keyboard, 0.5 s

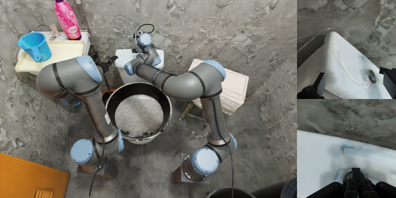R -59 883 941, -16 82 56, 96 1 26, 0. L -237 875 846, 41 34 85, 64 -77 0, 87. Camera 1666, 1 86 51, 100 -1 0

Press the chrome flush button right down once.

R> f7 x1
